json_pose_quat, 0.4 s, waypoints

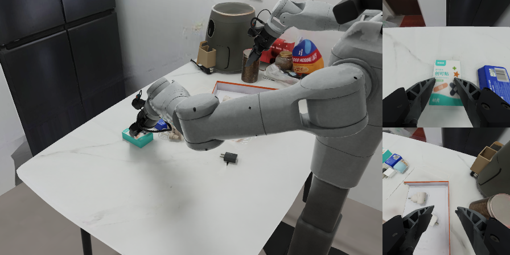R 483 -376 166, 47 17 -87, 34 -94 0, 52. L 646 149 39, 58 -1 -81, 0 -100 1, 41. Camera -123 860 817, 48 -65 -59, -80 -59 0
{"right": {"position": [0.483, -0.376, 0.166], "rotation": [0.044, -0.952, -0.165, -0.255], "gripper": 0.052}, "left": {"position": [0.646, 0.149, 0.039], "rotation": [0.007, 0.953, 0.000, 0.304], "gripper": 0.041}}

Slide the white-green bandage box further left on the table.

{"right": {"rotation": [0.045, -0.952, -0.165, -0.255], "gripper": 0.053}, "left": {"position": [0.619, 0.219, 0.037], "rotation": [0.003, 0.954, 0.000, 0.301], "gripper": 0.040}}
